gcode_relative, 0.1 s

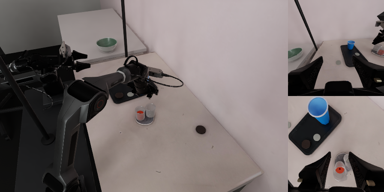R 398 -9 101, 28 28 -92, 71 -70 0, 52. L 184 294 165, 97 0 -26, 0 -100 -1, 94. Camera 142 -600 702, 29 67 -69, 92 -39 0

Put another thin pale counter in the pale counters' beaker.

T1 G91 G1 X-3.2 Y11.8 Z-2.6 A0.3 B-0.1 C1.3 S52.6
T2 G91 G1 X0.0 Y0.0 Z0.0 A0.0 B0.0 C0.0 S93.8
